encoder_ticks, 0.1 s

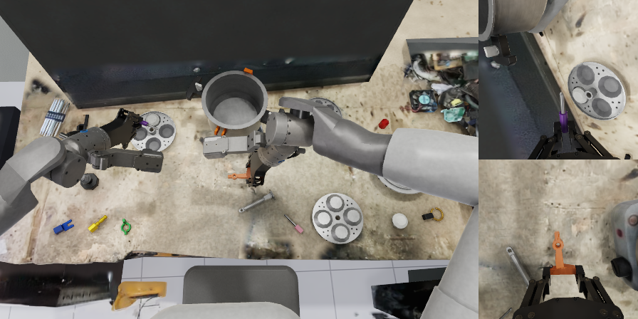R joints 111 24 -125 -96 70 40 35, 399 -26 56, 0 26 -97, 100 0 0, 33. L joints -116 73 126 -115 -6 16 -32, 503 238 128, 64 -29 -71, -64 29 -71, 9. Camera 146 0 849, 34 0 -94, 0 -100 0
3316,2326,626,961,2850,2508,2443,33,724,2874,3484,736,1978,2227,1685,9

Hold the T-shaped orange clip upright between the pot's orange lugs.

3316,2327,626,959,2850,2507,2446,0,724,2874,3484,736,1978,2227,1685,0
